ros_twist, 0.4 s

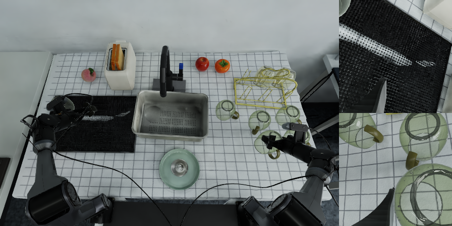R 271 -407 137, 56 20 -80, -1 -97 -25, 85. L 349 385 180, 55 -15 -82, 36 -85 40, 100. Camera 9 -1 937, 42 3 -91, 3 -100 -2

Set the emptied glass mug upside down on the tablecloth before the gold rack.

right_twist: {linear: {x: 0.011, y: -0.028, z: -0.048}, angular: {x: -0.23, y: -0.11, z: 0.21}}
right_gripper: {position: 0.045}
left_twist: {linear: {x: 0.032, y: 0.111, z: -0.010}, angular: {x: 0.32, y: -0.13, z: -0.03}}
left_gripper: {position: 0.100}
